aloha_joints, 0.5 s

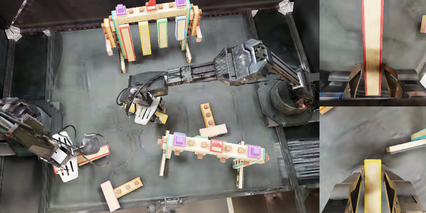R joints -3 44 -27 11 90 22, -17 5 40, -21 -30 -93, -88 47 5, 31. L joints -41 -12 55 -2 46 -55, -145 318 53, -4 -3 -100, -96 -26 4, 31. Camera -273 25 910, 32 -2 -95, -11 -99 -1
[-0.711, -0.210, 0.966, -0.043, 0.804, -0.964, 0.49, -0.052, 0.773, -0.472, 0.191, 1.577, 0.385, 0.49]

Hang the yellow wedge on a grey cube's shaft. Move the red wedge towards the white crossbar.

[-0.200, -0.083, 0.742, -0.027, 0.891, -0.274, 0.00, -0.254, 0.551, -0.137, 0.728, 1.742, 0.471, 0.00]
